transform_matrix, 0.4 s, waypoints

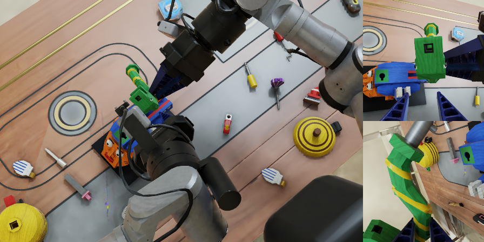R 491 -22 242, 5 90 -44, -31 -41 -86, 18. L 434 14 278, 74 -25 -62, -4 -94 33, 35. Camera 142 183 1201, 26 -21 -94, -63 -78 0
right matrix: 0.950 -0.308 0.051 0.491 -0.180 -0.407 0.896 -0.022 -0.255 -0.860 -0.442 0.242; gripper: 0.018
left matrix: 0.671 -0.041 0.741 0.434 0.221 -0.942 -0.253 0.014 0.708 0.333 -0.623 0.278; gripper: 0.035

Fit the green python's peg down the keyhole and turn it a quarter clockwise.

right matrix: 0.941 -0.337 0.039 0.482 -0.157 -0.331 0.931 -0.011 -0.300 -0.882 -0.364 0.242; gripper: 0.000
left matrix: 0.670 -0.043 0.741 0.434 0.220 -0.942 -0.254 0.014 0.709 0.333 -0.621 0.278
